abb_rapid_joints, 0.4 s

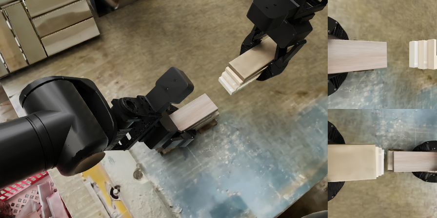R joints 43 -105 -41 -112 -31 21 71, 405 -313 99, -4 32 -95, 100 10 -1, 47. L joints -108 21 -119 -107 91 25 -5, 386 -127 28, 4 -63 -78, -100 -6 0, 47. Camera 158 46 670, 40 -21 -89, -47 -88 0
T_ROB_R: MoveAbsJ [42.8,-105.0,-40.8,-112.3,-31.4,20.5,71.4], vmax, fine, tool0;
T_ROB_R: g_MoveTo 47.3;
T_ROB_L: MoveAbsJ [-107.9,20.6,-118.8,-106.7,91.1,25.0,-4.7], vmax, fine, tool0;
T_ROB_L: g_MoveTo 47.4;

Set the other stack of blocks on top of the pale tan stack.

T_ROB_R: MoveAbsJ [41.0,-103.1,-40.7,-116.2,-31.6,25.4,70.7], vmax, fine, tool0;
T_ROB_R: g_MoveTo 34.9;
T_ROB_L: MoveAbsJ [-107.0,20.6,-118.6,-106.1,90.5,24.6,-5.0], vmax, fine, tool0;
T_ROB_L: g_MoveTo 72.1;
